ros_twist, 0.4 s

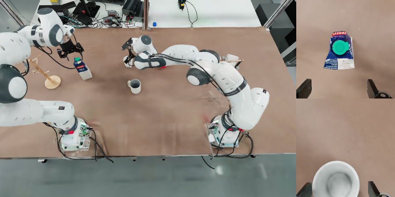R 559 158 76, 28 41 -87, 83 -56 0, 85. L 419 498 264, 0 -1 -100, 40 -92 1, 85. Camera -280 28 1127, 41 -2 -91, -2 -100 1

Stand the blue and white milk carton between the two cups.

right_twist: {linear: {x: -0.038, y: -0.057, z: 0.125}, angular: {x: 0.00, y: 0.00, z: 0.00}}
right_gripper: {position: 0.085}
left_twist: {linear: {x: -0.001, y: 0.000, z: -0.001}, angular: {x: 0.00, y: 0.00, z: 0.00}}
left_gripper: {position: 0.085}
